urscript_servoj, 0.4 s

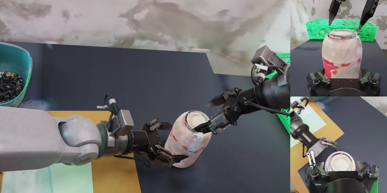R joints -88 -35 60 125 108 -41 -7, 408 -116 179, 30 40 -87, 80 -60 0, 87. L joints 151 45 -86 -111 -73 -13 9, 405 -99 70, 17 -93 -34, -98 -18 0, 85. Camera -12 204 780, 61 -24 -76, -13 -97 20
servoj([-1.5368, -0.6093, 1.0514, 2.1840, 1.8838, -0.7212, -0.1208]) # right
rq_move(4) # right
servoj([2.6338, 0.7857, -1.5020, -1.9295, -1.2690, -0.2258, 0.1562]) # left
rq_move(7) # left

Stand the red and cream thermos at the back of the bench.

servoj([-1.5324, -0.7054, 0.9460, 2.0424, 1.5327, -0.5082, -0.5787]) # right
rq_move(0) # right
rq_move(127) # left
